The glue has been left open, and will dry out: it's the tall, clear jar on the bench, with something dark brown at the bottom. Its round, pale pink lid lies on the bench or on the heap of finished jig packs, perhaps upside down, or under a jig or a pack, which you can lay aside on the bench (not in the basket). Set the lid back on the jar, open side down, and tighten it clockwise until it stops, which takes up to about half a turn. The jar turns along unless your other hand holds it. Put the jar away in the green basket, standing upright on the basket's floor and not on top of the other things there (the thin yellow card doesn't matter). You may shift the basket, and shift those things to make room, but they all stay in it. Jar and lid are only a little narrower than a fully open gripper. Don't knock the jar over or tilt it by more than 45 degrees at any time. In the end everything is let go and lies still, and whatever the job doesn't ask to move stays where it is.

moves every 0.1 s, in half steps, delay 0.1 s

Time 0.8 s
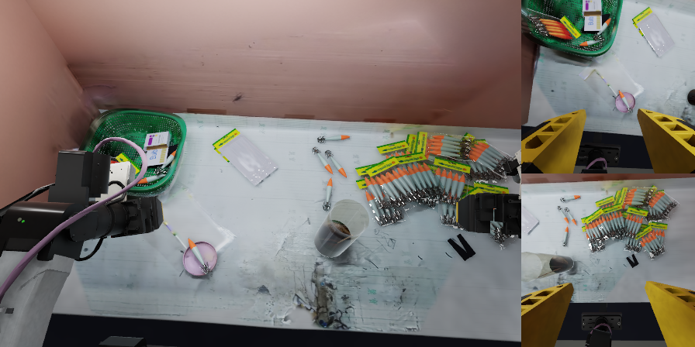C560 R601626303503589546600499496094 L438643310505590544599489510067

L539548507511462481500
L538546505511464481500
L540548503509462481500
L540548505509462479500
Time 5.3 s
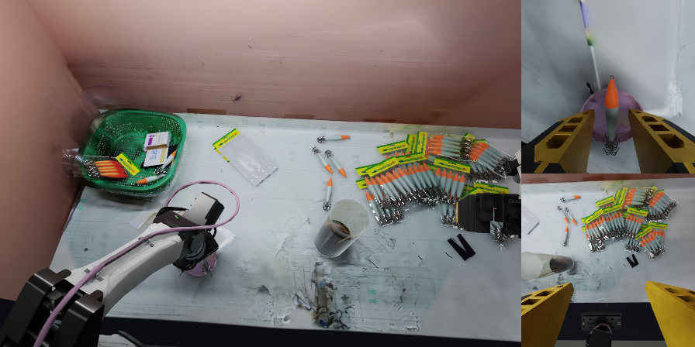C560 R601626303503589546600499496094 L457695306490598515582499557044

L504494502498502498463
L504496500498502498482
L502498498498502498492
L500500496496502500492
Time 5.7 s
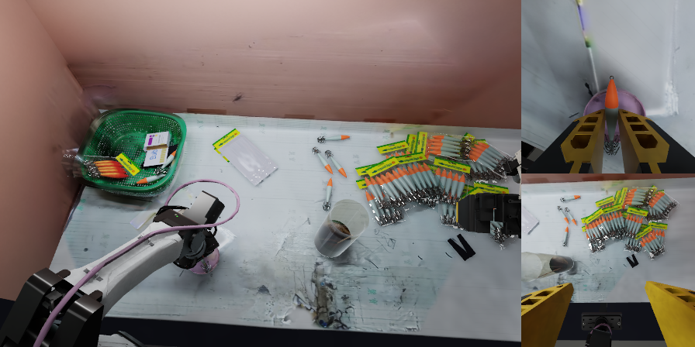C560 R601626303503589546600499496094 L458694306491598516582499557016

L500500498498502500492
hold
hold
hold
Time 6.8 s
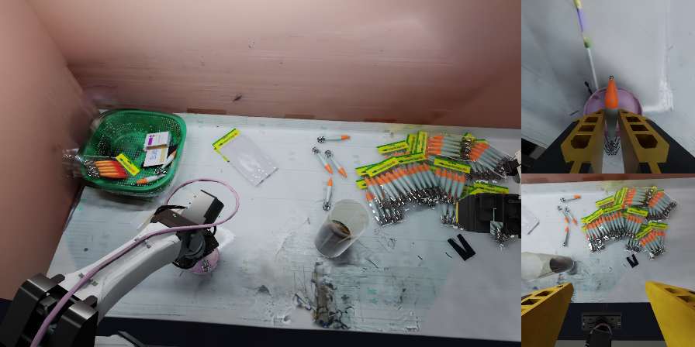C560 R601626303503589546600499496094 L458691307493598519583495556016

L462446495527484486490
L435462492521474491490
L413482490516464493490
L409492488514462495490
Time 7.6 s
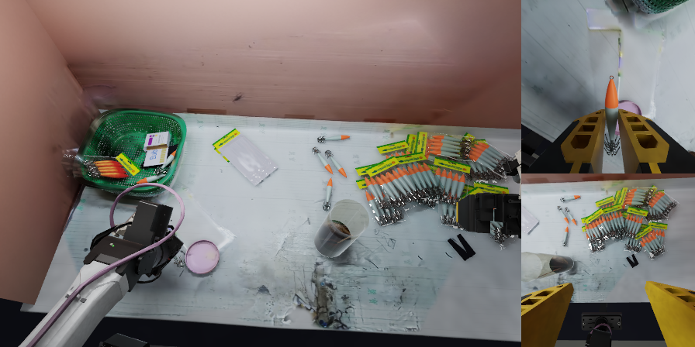C560 R601626303503589546600499496094 L440680304494593536565477572015

L435504482514466499490
L435506480514464499490
L445506486512470499490
L457514491502474500490
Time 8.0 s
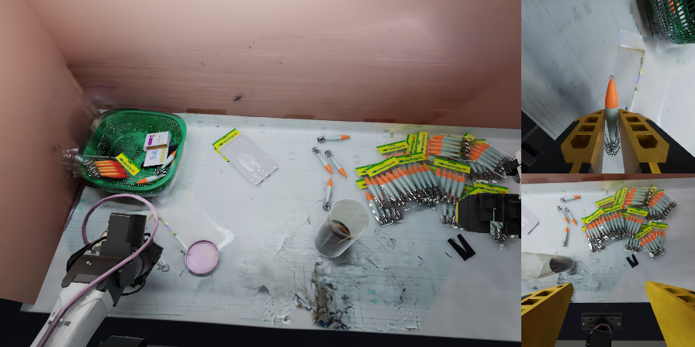C560 R601626303503589546600499496094 L429681300488592538551473581015

L468524496494480500490
L476538498484484501490
L484540501482488501490
L490528505490494501490
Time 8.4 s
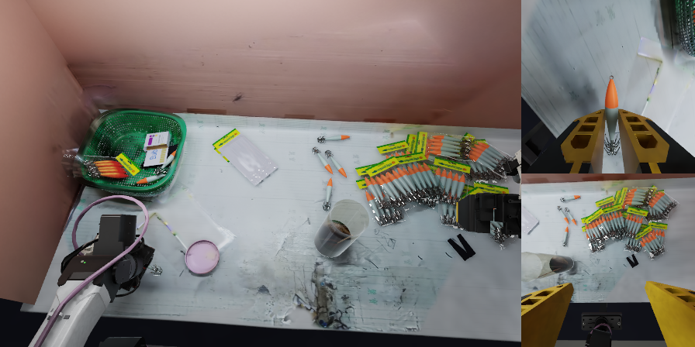C560 R601626303503589546600499496094 L425686297485594530544480587015

L491518511494494502490
L493512515496494502490
L493516513494496502490
L493508515498496502490
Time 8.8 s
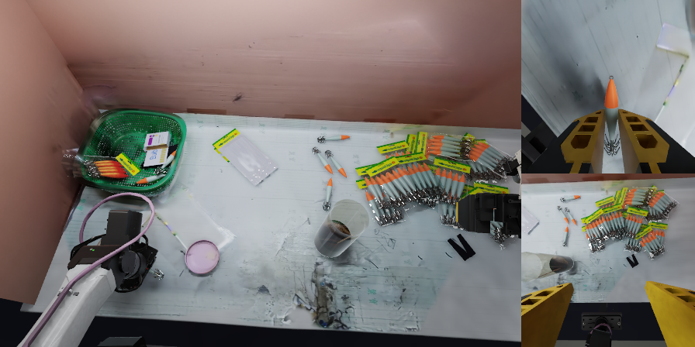C560 R601626303503589546600499496094 L425691296485597520544489589015

L493504515500496502490
L493506515498496502490
L493510515496496502490
L493510513496496502490
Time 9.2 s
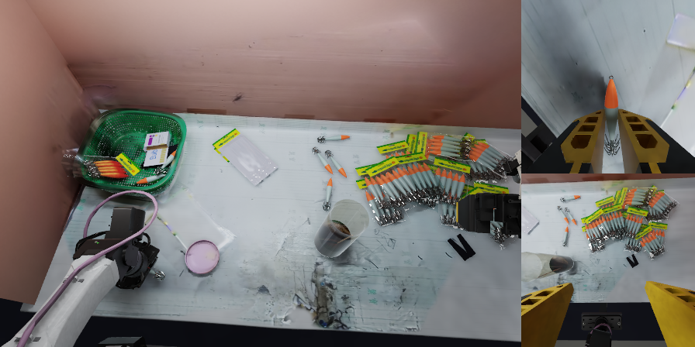C560 R601626303503589546600499496094 L425693296485598514544493590015

L493504513
L493498513504496502490
L493496513506496502490
L493496513506496502490
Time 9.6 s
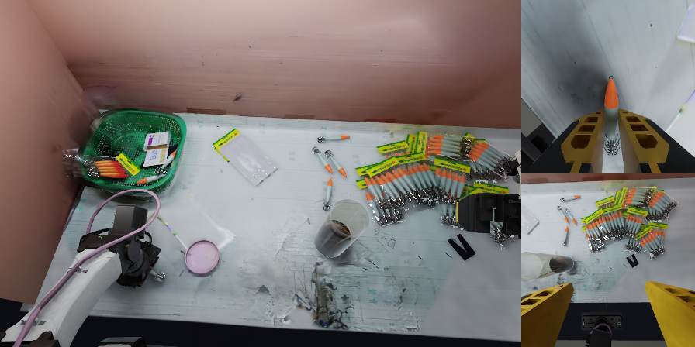C560 R601626303503589546600499496094 L425695296485598511544496590015

L493496513506496502490
L493496513506496502490
L495496510506496502490
L497496508
L496496504
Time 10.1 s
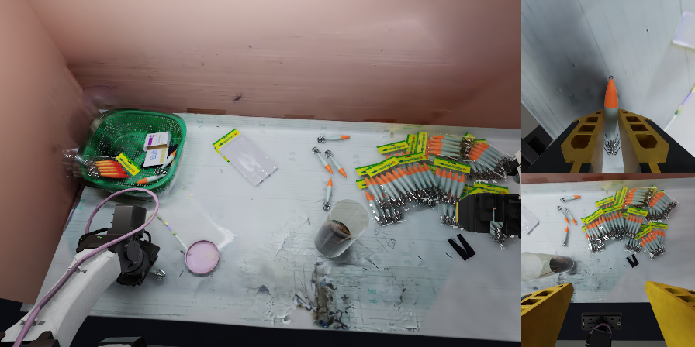C560 R601626303503589546600499496094 L424694297485598513543495590015

L496498502
hold
hold
hold
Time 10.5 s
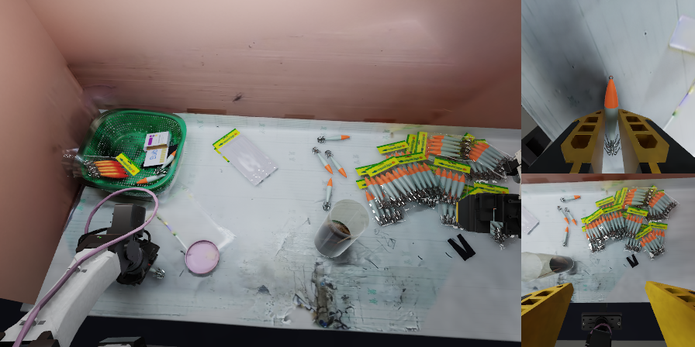C560 R601626303503589546600499496094 L424694298484598514542494591015

L500502500498500502490
L500506500494500500490
L502510500492500501490
L502514498490500501490
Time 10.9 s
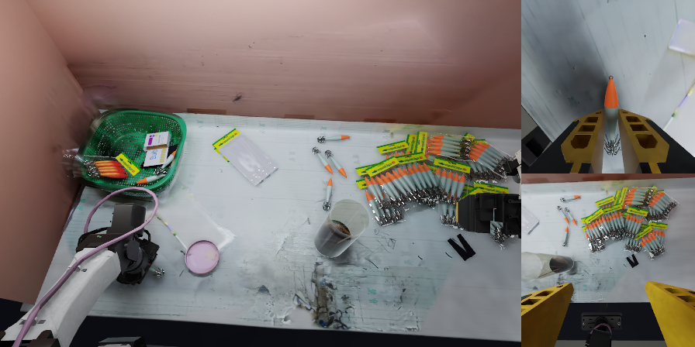C560 R601626303503589546600499496094 L424694298484598513542495591015

L502516494490502501490
L502516496490502501490
L504516498490502499490
L504516498490502499490
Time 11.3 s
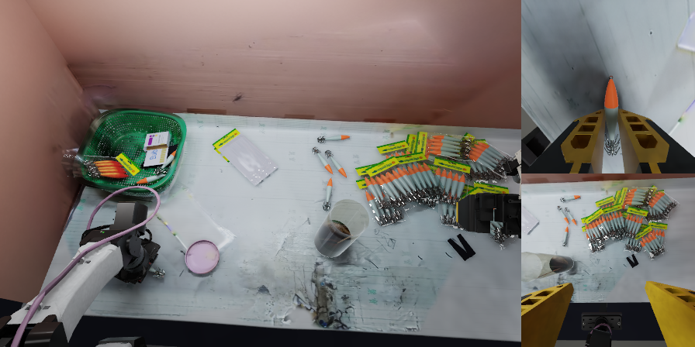C560 R601626303503589546600499496094 L423696298483598509541499591015

L504516498490502499490
L504516496490502499490
L504516496488502499490
L503520492488502499490
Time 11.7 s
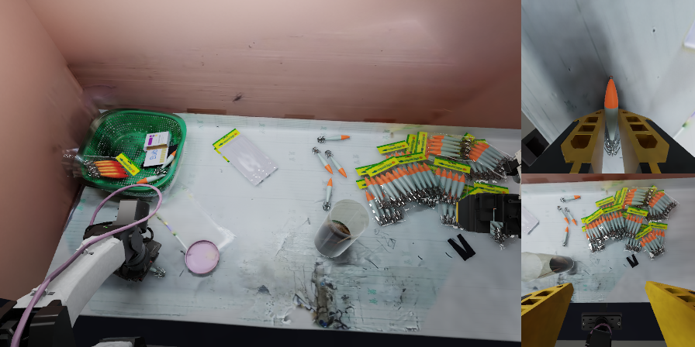C560 R601626303503589546600499496094 L423697298483598506541502591015

L500500500500500500490
L500500500500500500490
hold
hold
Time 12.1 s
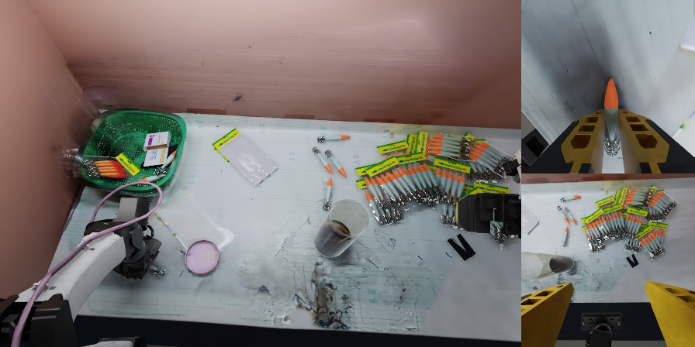C560 R601626303503589546600499496094 L423697299483598505541502591015

L500502496498500500529
L500502496498500500529
L500502496498500500521
L502502496
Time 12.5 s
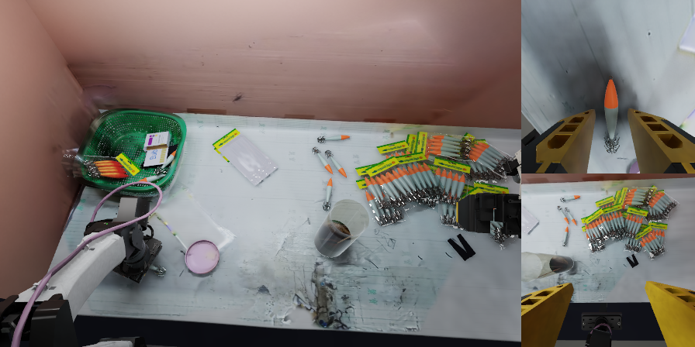C560 R601626303503589546600499496094 L423697300483598506541502591042

L502502496
L500502496
L502502496
L502502496
L500502496
L500502496
L502502496
L502502496
L500502496
L500502496
L500502496
L500502496
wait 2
R479504521500492500500 L500484500508500499500
R461510545500484500500 L500468504518500501500
R459510549500484500500 L500464504520500501500
R454510555502484500500 L501460508524500500500
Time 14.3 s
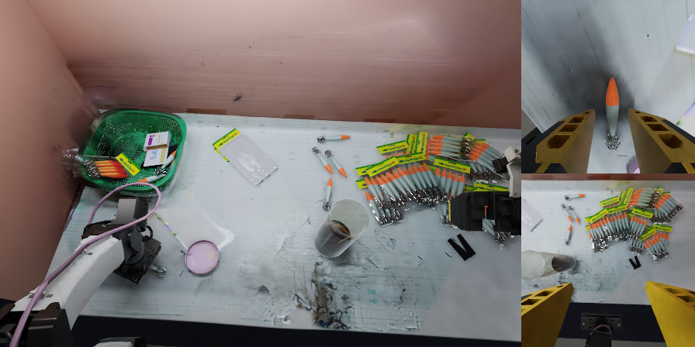C560 R597627305500589545600499501094 L423695299483598509541498591043

R450506558504484500500 L500464506522500501500
R438504562506480500500 L500462504524500500500
R453504551504486500500 L500468504520500501500
R451506547504486500500 L500468506522500501500
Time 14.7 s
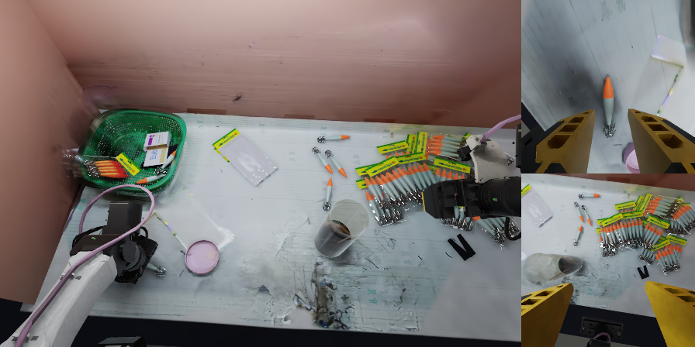C560 R588630313495590544599500513094 L423689300483596521541488591043

R443506546504486500500 L500468504522500501500
R429508551506482500500 L502462504526500500500
R445506542504486500500 L503468508522500499500
R445508540504488500500 L505470512522500497500
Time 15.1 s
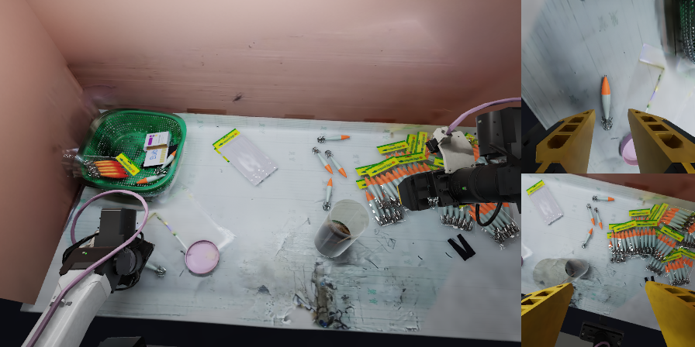C560 R579632319490590543597500524094 L423684300482594531541479589043

R438508538504486500500 L507472514522502495500
R421512541504482502500 L511464517526502492500
R438510534504488502500 L511468517524502492500
R438512530504488502500 L518468529525502486540
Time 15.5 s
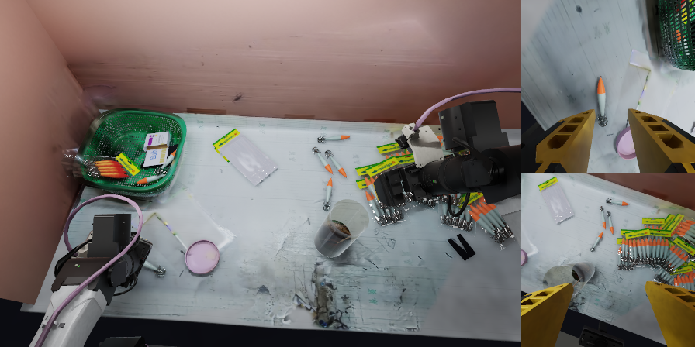C560 R568635324486590542594499533094 L423680300483590539541471586043

R434510529504488502500 L525468540527502482540
R418514528504484500500 L529460550531504478533
R434512527504488500500 L525462548529504480513
R435514522504488500500 L530454558531504478507
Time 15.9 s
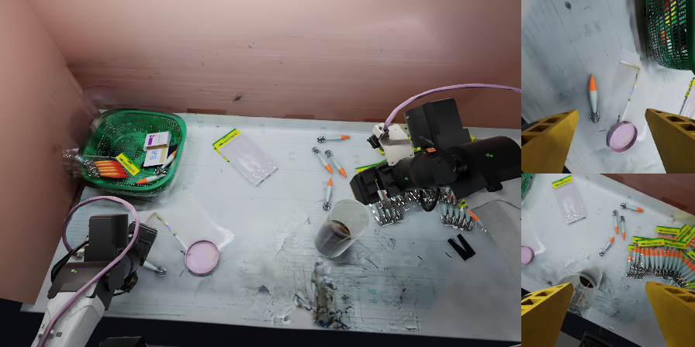C560 R557638326482590541591500542094 L426678302488589545540463584091

R431512519504488502500 L535446568534506474500
R417516520504486502500 L539438580538506469500
R431512517504488502500 L533442572534506476500
R431514513502490502500 L535436572534508474500
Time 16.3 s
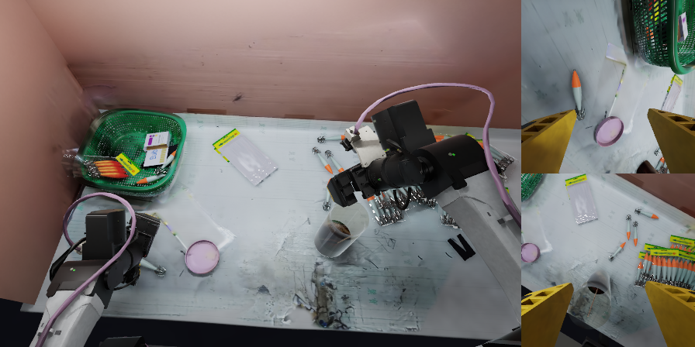C560 R546641327479590539587499549094 L429675307497586552536453580094

R429514511504490502500 L537432574536508473500
R414518508504486502500 L541424579538510469500
R428516507502488502500 L535430570534508476500
R432518505502488502500 L535426568534510474500
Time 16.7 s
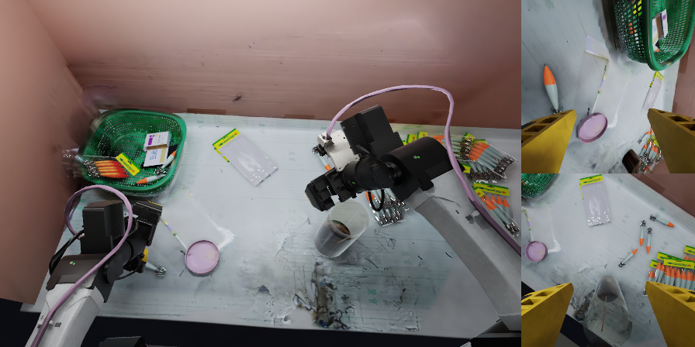C560 R535644327475589537583499556094 L434671314507581559532442575094

R428516503502490502500 L537422568536512473500
R416518498504486502500 L541414573538514471500
R428516497502488502500 L534422564534512476500
R429518493502488502500 L534416562536514475500
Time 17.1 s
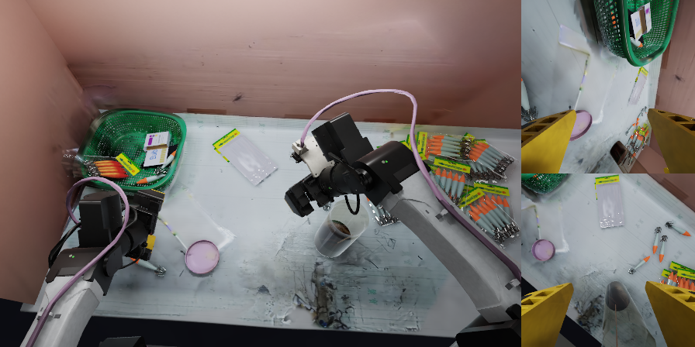C560 R524648326473590535578499563094 L438666320517574564528434569094

R429518493502490502500 L536412562536516473500
R417522490504488502500 L541406565538518471500
R429518491502490502500 L534412558536516475500
R431522487502490502500 L536410552536518475500
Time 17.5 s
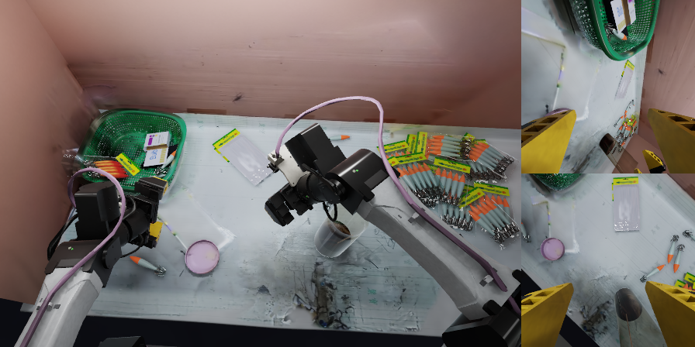C560 R513651323470590533572499569094 L442660326528567569523426563094

R431520487502490502500 L535404550538518475500
R420522479504488504500 L540396553540522473500
R433520485502490502500 L533406548537518477500
R432522479502490502500 L533404544537520479500
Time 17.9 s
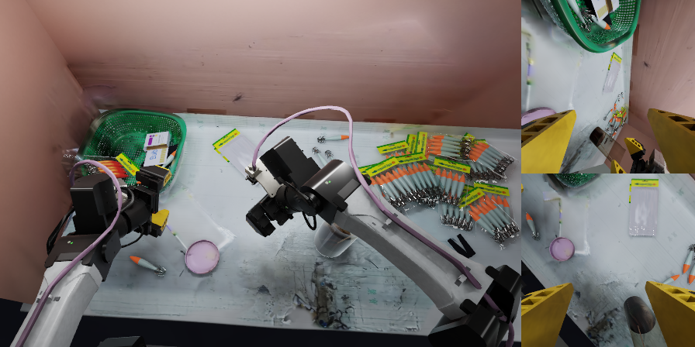C560 R503655319467589530567499574094 L446654330538557572519418555094

R432524479502490502500 L535400540537522477500
R424526471502488502500 L537392542539526477500
R434522476502490502500 L531402536537522479500
R436526472502490502500 L530402530537524481500
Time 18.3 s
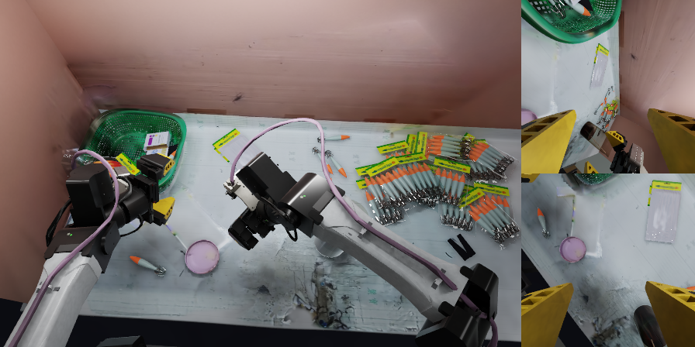C560 R493659313465589528561500579094 L449648335548548574514413547094

R440528470502492502500 L532400526537526479500
R433536462502490500500 L534392526539528479500
R444532468500492500500 L530402522537526483500
R448546467498492496500 L529402516537528483500
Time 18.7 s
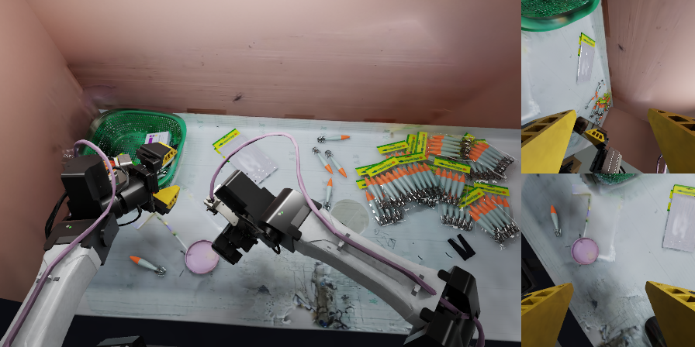C560 R484662307463589525555499583094 L453641338558538573510409540094

R450552473498494496500 L529402512537530483500
R444558470498492496500 L531396512539532483500
R454548475500494496500 L527406508537528485500
R460556479498494494500 L526406502537530487500
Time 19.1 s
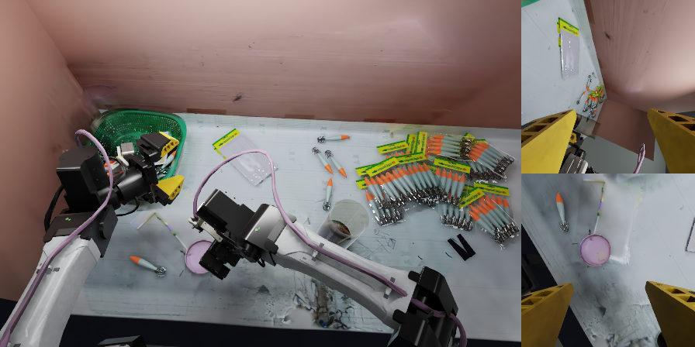C560 R478671301464591521551500586094 L456634340567528569506405532094

R467558486498496494500 L526408498537530487500
R469566492497498492500 L524406498537532489500
R473564490497498490500 L522412497535530490500
R481556493497500492500 L519414491536530492500
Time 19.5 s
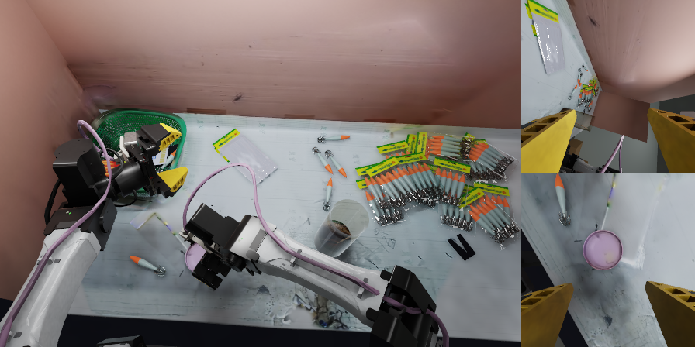C560 R474679298467593518548500588094 L459628341575518564503403524094

R488544497498500494500 L519420487536530494500
R492536501498502494500 L517424487534530494500
R494534502498502494500 L515428487532528496500
R494534500498502494500 L513434487530524496500
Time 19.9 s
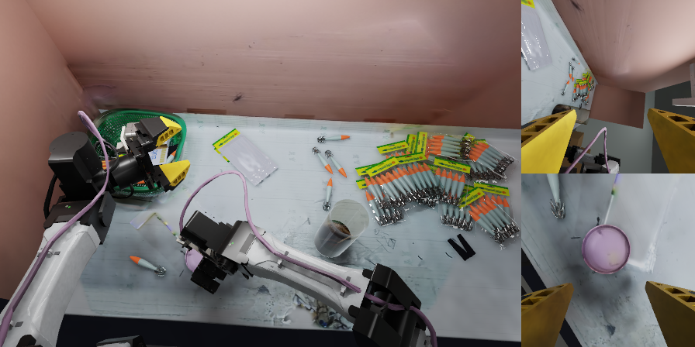C560 R472685297470594516547500588094 L461623340582511557501402518094

R496528500498502494500 L511440485528520498500
R496520500 L511442485528522498500
R496514500 L509442485530522500500
R498512498 L509442485530524500500
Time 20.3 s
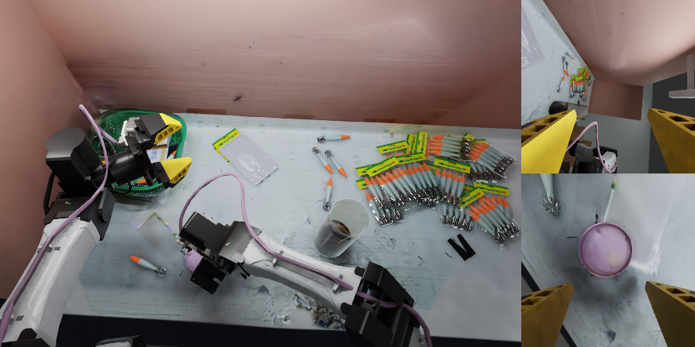C560 R472688297471595516547500588094 L462619340586507551499401514094

R498512498 L507448483528520500500
R498512498 L505452486526516500500
R500512498 L503458488522512501500
R504508496 L503462490520510501500
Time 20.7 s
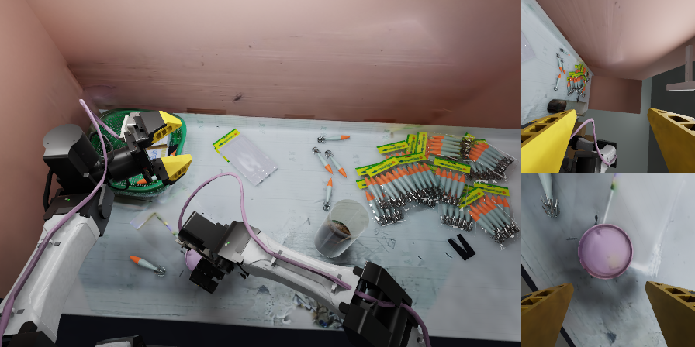C560 R471689298472595516548500588094 L463617339588504547499401510094

R504504496 L501464492520508501500
L501466492520508503500
L502468494518506503500
L502476496514504503500
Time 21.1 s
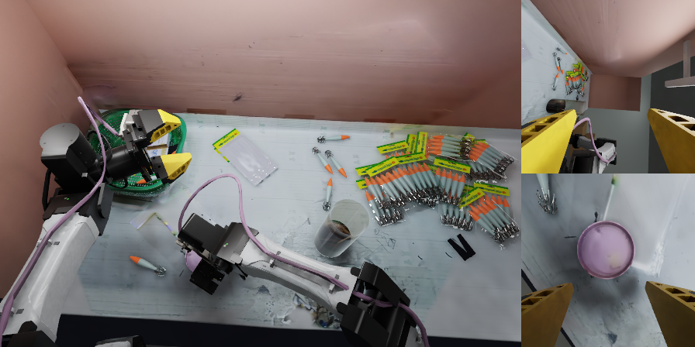C560 R471689297473595515548499588094 L463614338589502545499400506094

L502490498510502501500
L500498498
hold
L500506500
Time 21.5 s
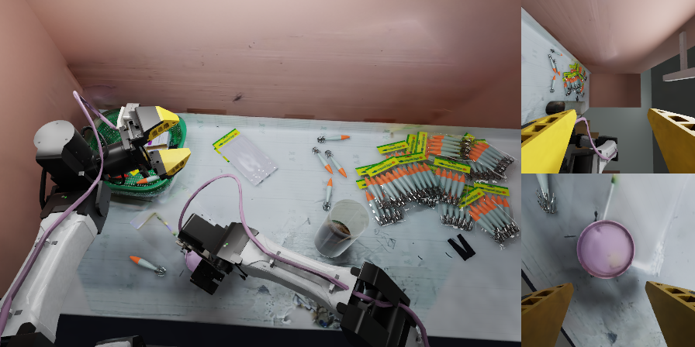C560 R472690297473595515548499588094 L463611338590500543500400500094

L500508500
L500508500
L498508502
L500508502
L500508500
L500506500
hold
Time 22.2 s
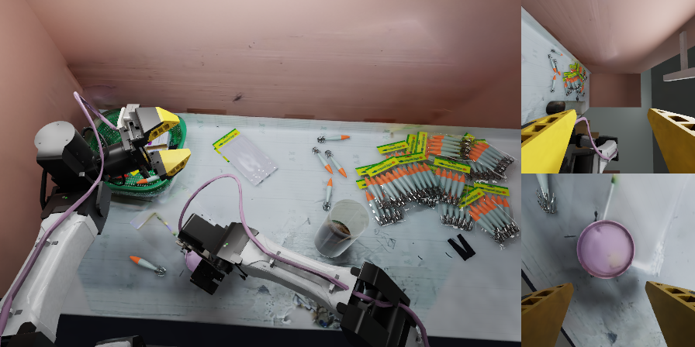C560 R472690297473595515548499588094 L463612338590500543500400501094

hold
hold
R484516503
R472530506500498500500
R472530506
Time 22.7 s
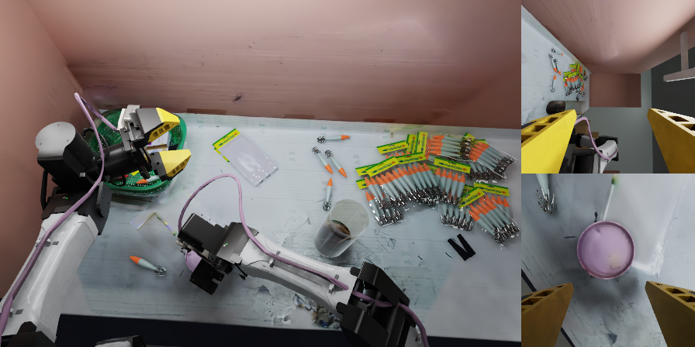C560 R471690297473595516548499588094 L463612338590500543500400501094

R474534506
R476528508
R473520512502500502500
R481518509
